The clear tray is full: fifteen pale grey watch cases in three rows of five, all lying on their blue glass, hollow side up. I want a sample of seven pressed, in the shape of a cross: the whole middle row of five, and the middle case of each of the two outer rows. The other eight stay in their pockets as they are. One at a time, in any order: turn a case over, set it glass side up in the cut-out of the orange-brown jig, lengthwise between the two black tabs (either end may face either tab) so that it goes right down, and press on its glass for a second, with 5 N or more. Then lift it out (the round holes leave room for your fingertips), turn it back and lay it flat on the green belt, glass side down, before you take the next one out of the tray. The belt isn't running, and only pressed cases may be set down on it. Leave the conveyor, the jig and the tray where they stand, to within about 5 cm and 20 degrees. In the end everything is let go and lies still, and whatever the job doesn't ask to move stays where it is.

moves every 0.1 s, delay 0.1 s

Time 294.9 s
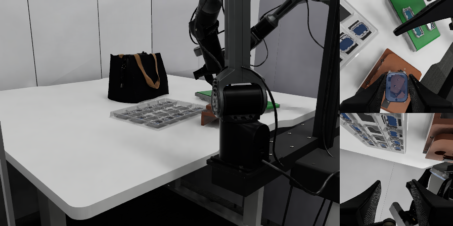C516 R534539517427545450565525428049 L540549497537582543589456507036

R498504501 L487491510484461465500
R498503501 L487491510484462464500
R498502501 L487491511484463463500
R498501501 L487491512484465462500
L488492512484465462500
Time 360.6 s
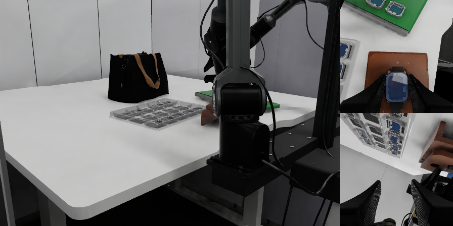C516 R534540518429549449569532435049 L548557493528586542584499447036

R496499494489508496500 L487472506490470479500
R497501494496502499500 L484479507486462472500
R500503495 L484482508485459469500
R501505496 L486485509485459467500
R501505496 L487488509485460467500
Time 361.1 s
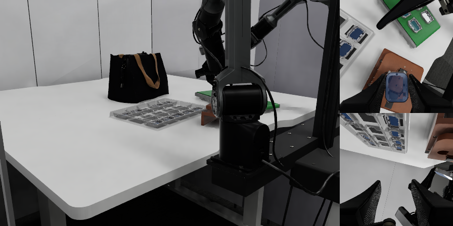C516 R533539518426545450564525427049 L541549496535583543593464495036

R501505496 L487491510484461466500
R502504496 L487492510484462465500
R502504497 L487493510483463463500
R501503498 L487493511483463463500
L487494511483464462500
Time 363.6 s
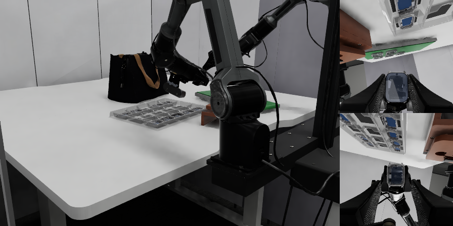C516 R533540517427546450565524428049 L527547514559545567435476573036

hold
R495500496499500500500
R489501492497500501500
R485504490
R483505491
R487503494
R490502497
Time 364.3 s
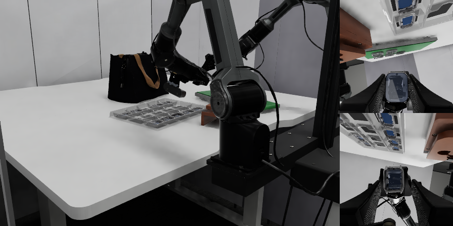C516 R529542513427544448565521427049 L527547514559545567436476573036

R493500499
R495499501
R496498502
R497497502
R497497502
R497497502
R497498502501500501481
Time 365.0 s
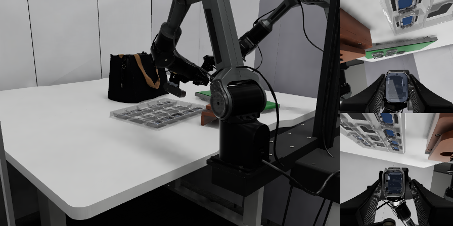C516 R528543513427544448565522427045 L527547514559545567436476573036

R498499501501500500481
R499500500500500500490
R500500499500499500495
R500500499500499500495
R500500500500500500495
R500500500500500500505
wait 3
L500500500500500500514
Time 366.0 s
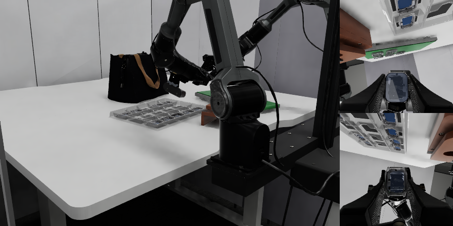C516 R528542513426544449564522427037 L527547514559545567436476573036

L500500500500500500509
hold
hold
hold
hold
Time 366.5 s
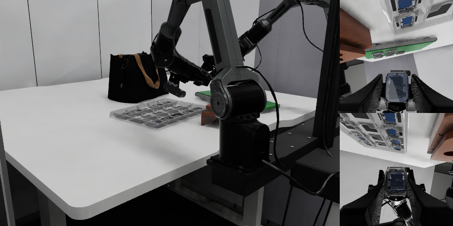C516 R527542513426544449564523427037 L527547514559545567435477573045

hold
R504498502 L498498497
R507497504 L495497494
R516495513506497498500 L488493487503503505500
R525493521512494497500 L482490481506507510500
R530497530524489495500 L480493481512514522500
R530501536533486493500 L481497484517521532500
R527506537539484491500 L483501489520526539500
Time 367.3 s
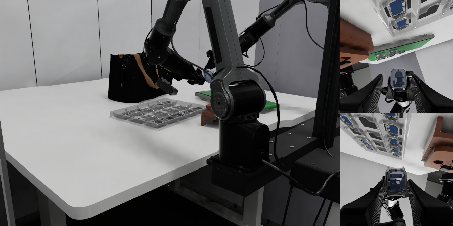C516 R535542521434558452573534441037 L521545509559548565449460576045

R525510539542484490500 L484502492522528541500
R523512541543484489500 L485504494522529541500
R522513542544484488500 L486505496521530541500
R520513541544483488500 L484506497521531541500
R518513541543482488500 L483507498520531540500
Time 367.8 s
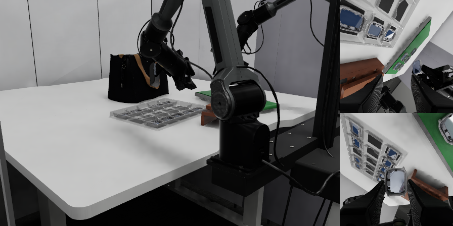C516 R546548537459590483591540489037 L517547507557561556518425563045

R516513541542481488500 L483509499520532540500
R515513541542480488500 L484511500519533539500
R515515541540479488500 L485513500518534538500
R516519539538478486500 L486514501517535538500
R514526533532479487500 L487515501517536537500
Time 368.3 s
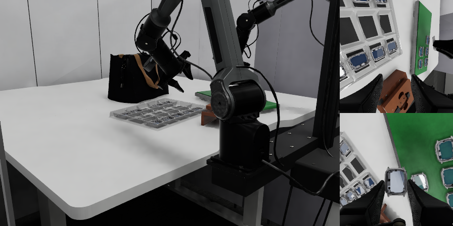C516 R553554550475595520594519530037 L512550506550571550570433526045

R512531528527480489500 L487515502516537537500
R507533518517487493500 L487516502515538536500
R502533509509492497500 L487516502515539535500
R499526502503497500500 L487519502514540534500
R499521499 L487520503513541534500
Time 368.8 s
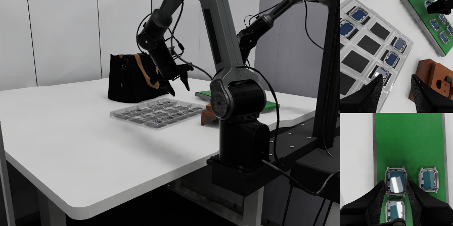C516 R556566558480591538588499547037 L508556506540581543591471469045

R500513499 L489526504511534528500
R500507499 L491531503509528523500
R500503499 L493529503505517514500
R501502499 L495525501502508508500
R501502499 L497516500501503504500
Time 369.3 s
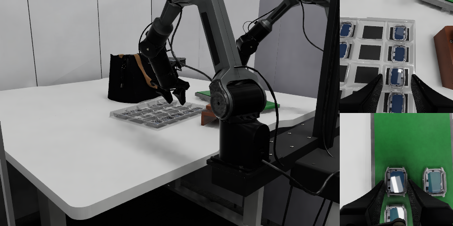C516 R556569557480590538588500547037 L505566507533586539577499437045

R501502499 L499509499
R501502499 L500504500
L500503500
L500502500
L500502500
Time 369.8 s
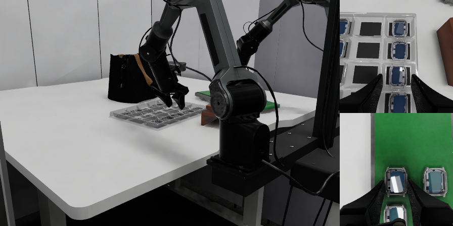C516 R556569557479590538588500548037 L505568507533586539577500436045

hold
hold
hold
hold
hold
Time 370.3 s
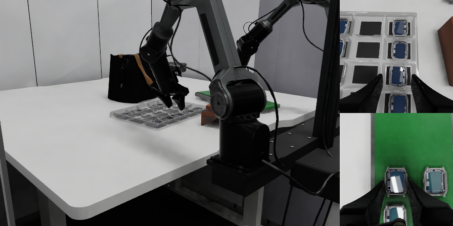C516 R556569557479590538588500548037 L505569507532586539577501436045

R500499500500500500514 L501505500
R500498500500500500508 L502510500
R500491500 L502515500
R500484500 L502518500499501500500
R500477500 L501517500
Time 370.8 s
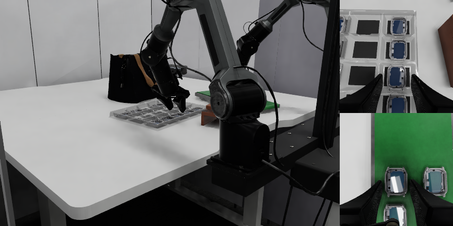C516 R556568557479590537587500549045 L506572507532586539577501436045

R500472501 L500514500
R499474501 L500510500
R499478501 L500507500
R499485500 L500505500
R499490500 L500503500
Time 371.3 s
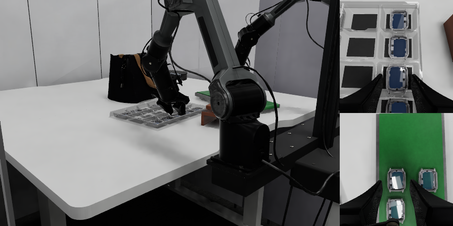C516 R556561557479590537588501548045 L506576507532586539576501435045

R499493500 L500502500
R499494500
R498493500
R498494500
R499497500
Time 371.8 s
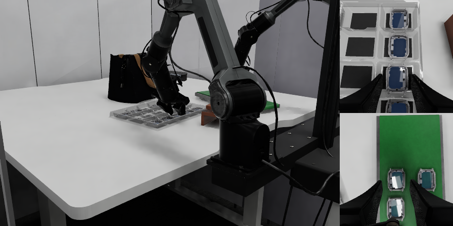C516 R556560557479590538588501548045 L506576507532586538576500435045

hold
hold
hold
R496499497497502501505 L500500500501500500485
R491498494494505503505 L500500500501500500485
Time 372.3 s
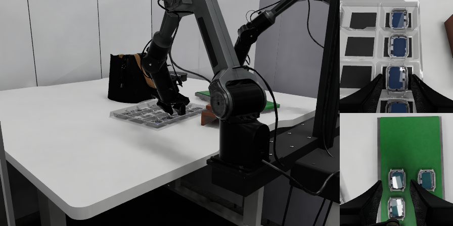C516 R556559557479590537588501548046 L506576507532586538576500435038

R480494487484511508500 L500496500500500500492
R471493481476515511500 L500491499500500500494
R466493477468518513500 L499480499499497498495
R465493477464518513500 L499469500499495497495
R466493478461517514500 L497463502497482488504
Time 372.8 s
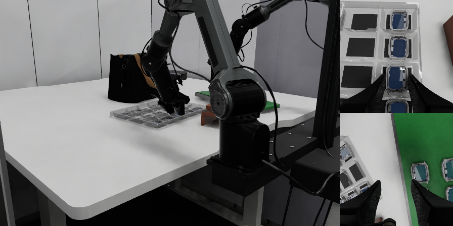C516 R544555550469594514593527525049 L506573507533586539578499437037

R466492478461515515500 L494463503495471479500
R466491478460513516500 L493468503492462472500
R465491478460512516500 L491471504491458469500
R464490479459510517500 L492473505491458467500
R464489479459510518500 L492474506491459466500
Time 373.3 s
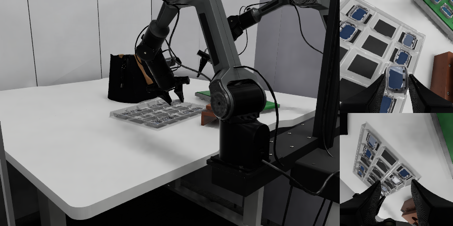C516 R529550541447580473585551485049 L505563509540579546592465481036

R462488478459510519500 L492475507491461465500
R461488478459510520500 L492475507491462464500
R459491478464509518500 L492476507490463463500
R458493478468509517500 L493478507490463462500
R467498484479506511500 L493479508489465461500
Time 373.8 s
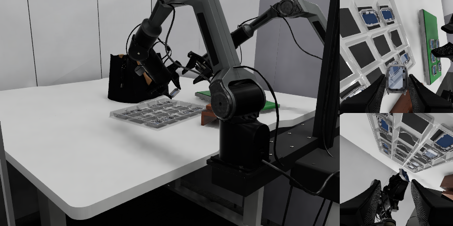C516 R513546533425543450566553446049 L503555512547567558561428534036

R476501486488503506500 L493481508489466460500
R488502492495501502500 L495483507488468458500
R495502497 L495485508488469457500
R498503500 L496487508488470456500
R499503501 L496488509488471455500
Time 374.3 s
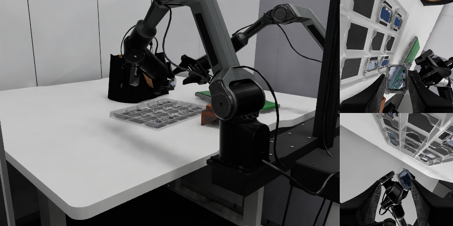C516 R507546529421534448561551440049 L501549516549551571488423563036

R499504501 L498490513488473454500
R499504501 L500492516488475454500
R500503500 L503496516492483466500
L504499515496490480500
L505498510499496491500
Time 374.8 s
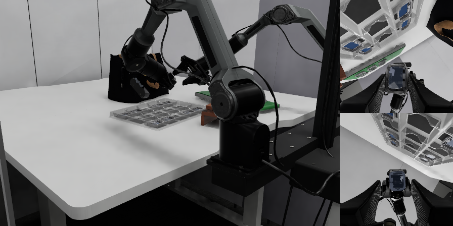C516 R506547529421533449561550439049 L500548522548539578441449562036

L504497506500499496500
L500496503
L499497502
L499497501
L500498501
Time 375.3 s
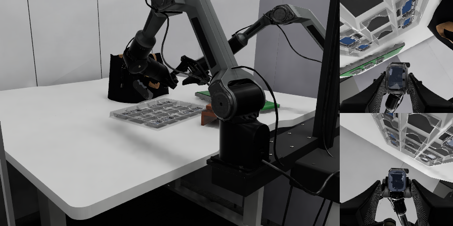C516 R506547529421533449561550439049 L501548523549538578439451562036

L500498501
L500498501
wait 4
R494502496
R488503492499500499500
R484504490
R482504490
R485503494
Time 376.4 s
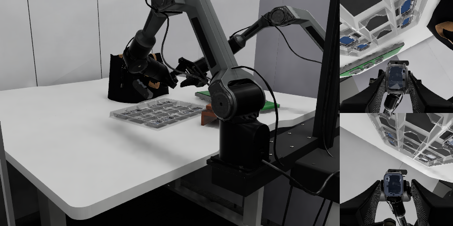C516 R503549526422534447562549439049 L501547523549538579439451562036

R488502497
R492500500
R495499502
R496498503
R496497503
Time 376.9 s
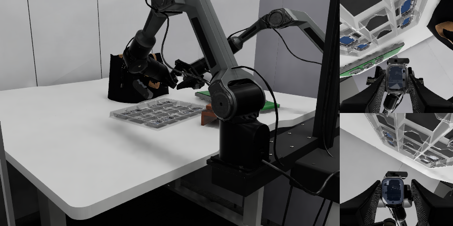C516 R501550524422534447562549439049 L501547523549538579439451562036

R496498503
R497498503
R498499502501501500482
R498499501500501500482
R499499500500500500490
R500500499500500500495
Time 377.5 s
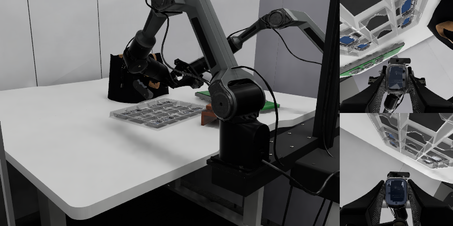C516 R500549525421534448561549438036 L501547523549538579439451562036

R500499499500500500495
R500500499500500500495
R500500499500500500505
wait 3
L500500500500500500514
L500500500500500501510
L500500500500500501505
hold
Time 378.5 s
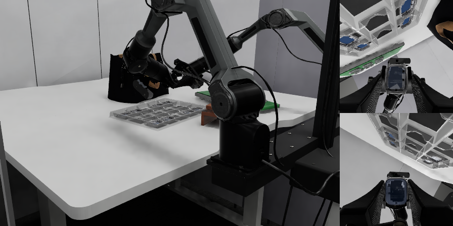C516 R500549524421534448562549438036 L501547523549538579439451562046

R501499502
R501499502
R504498504 L498499496
R508497507 L496497493
R523493506506496501500 L492493484500500502500
R537490505512492502500 L488491475500501504500
R551489495524482506500 L495491470502508518500
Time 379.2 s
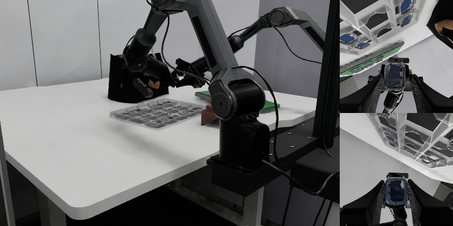C516 R505548526422536449562551441036 L500545521548538579439450561046

R558491486534475508500 L503493470504514531500
R557494478539468511500 L513497475505520540500
R553497475541465512500 L517501480505522543500
R546499473540463513500 L520504484506523544500
R542501473539462513500 L520505485506524544500
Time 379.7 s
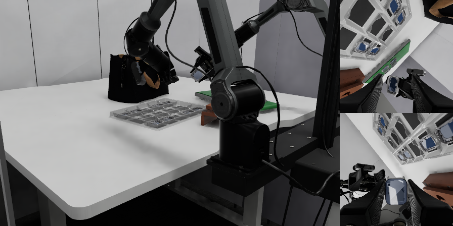C516 R525543519437553444565576499036 L504542512545553571485426565046

R537502472537460514500 L519504485507525543500
R535502472536459514500 L517503485507526543500
R531503473535458514500 L512502486506522536500
R529504474534457514500 L508502487504518529500
R525505475533456515500 L502503491502511518500
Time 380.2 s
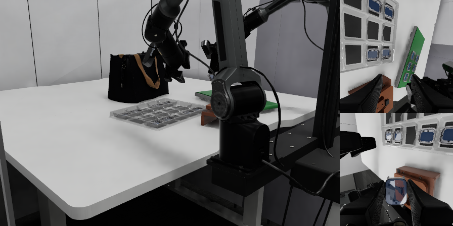C516 R537542508456571445532570564036 L512541506537567564543426552046

R522506476532456515500 L499503494501506510500
R518506478531455515500 L497503497500502505500
R515507479530455515500 L497503498500501503500
R512508481529455515500 L497503498500500503500
R508508482529454516500 L497503498
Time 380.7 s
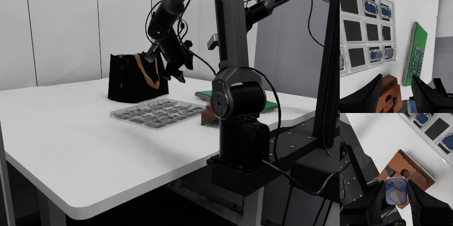C516 R545544495475585454465536587036 L513541505536569563551429548046

R503510482528454516500 L497502498
R500511483527453517500 L498501499
R496518487522461514500
R493526491518468512500
R494527497511481507500
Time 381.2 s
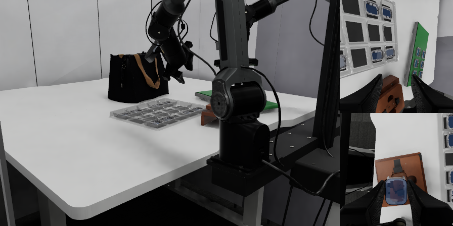C516 R545549488480592467422505562036 L512542505535569563552430548046

R497526500507490504500
R499518502504496501500
R499511503503498501500
R500506502
R500505502
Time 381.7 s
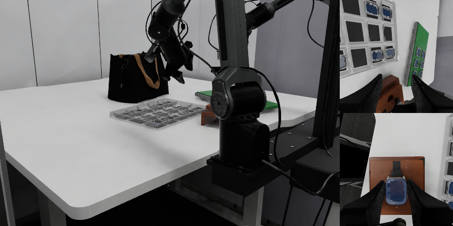C516 R545555488479593469418500557036 L512542505535569563552430548046

R500505502
R500505502
R500504502
R501503501
R501502501
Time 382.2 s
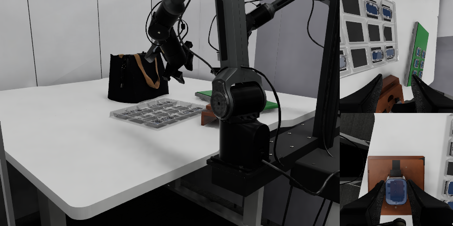C516 R545556488479593471417499556036 L512542505535569563552430548046

hold
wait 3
R500504499501501499500
R500509499502502498500
R500512499502502498500
R500513500
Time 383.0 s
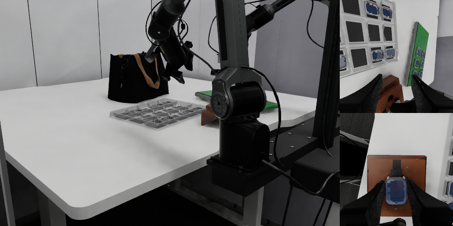C516 R545558488480594472417499555036 L512542505535569563552430548046

R499510500
R499507500
R499503499
hold
hold
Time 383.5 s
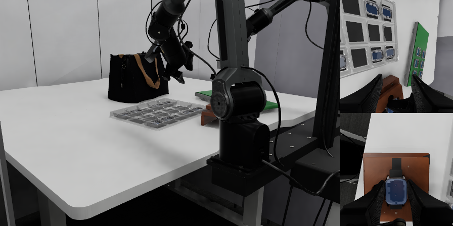C516 R545561488481594473417499556036 L512542505535569563552430548046

hold
R500500499499501500514
R500500499500501500510
R501493500499501500505
R502486501
R502483502
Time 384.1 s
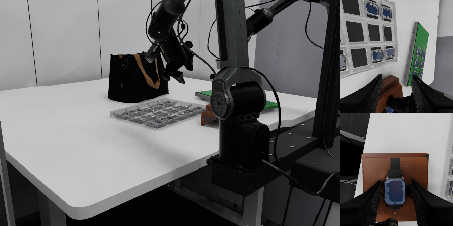C516 R544561488480594474417498556046 L512542505535569563552430548046

R501481502
R500484503
R499488503
R499495503500500501462
R498501503500499501462
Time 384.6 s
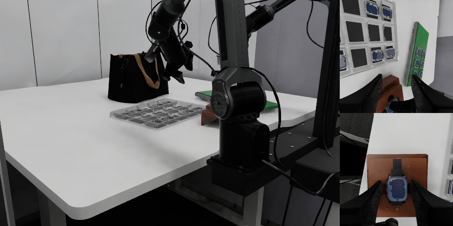C516 R545558488481594472417500556032 L512542505535569563552430548046

R498507503500499501476
R499513503500500501495
R499515503
R499515503
R499514503
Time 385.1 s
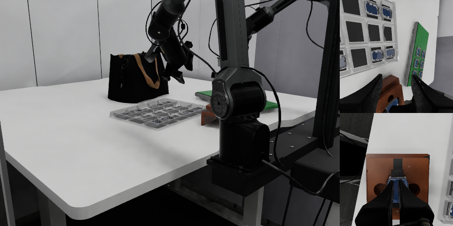C516 R545559488480594472417499556006 L512542505535569563552430548046

R499514503
R498514504
R499514504
R499514504
R499513504
R499514504
R499514504
R499514504
R499514504
R499514504
R499514504
R499514504
R499514504
R499514504
R499514504
R499513504
R499514504
R499514504
R499514504
R499509504
R499505504
R499495504
R499485504
R498475507496510497500
